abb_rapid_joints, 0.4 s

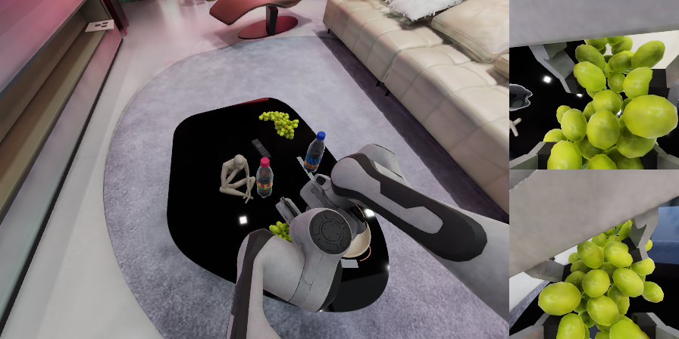R joints 6 42 -3 -83 40 101 -69, 647 -94 170, -31 59 -75, 95 25 -20, 48. L joints -22 31 -3 -105 13 150 77, 635 -43 172, 27 -4 -96, -89 -40 -24, 53. Camera 484 97 771, 55 -7 -83, -19 -98 -4
T_ROB_R: MoveAbsJ [6.0,42.1,-3.4,-82.9,40.3,100.6,-69.2], vmax, fine, tool0;
T_ROB_R: g_MoveTo 48.5;
T_ROB_L: MoveAbsJ [-21.7,30.8,-3.4,-104.8,12.5,150.4,77.2], vmax, fine, tool0;
T_ROB_L: g_MoveTo 52.6;

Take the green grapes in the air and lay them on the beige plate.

T_ROB_R: MoveAbsJ [5.8,42.0,-3.3,-82.9,40.2,100.8,-69.4], vmax, fine, tool0;
T_ROB_R: g_MoveTo 42.2;
T_ROB_L: MoveAbsJ [-21.7,30.8,-3.5,-104.9,12.5,150.6,77.1], vmax, fine, tool0;
T_ROB_L: g_MoveTo 78.0;
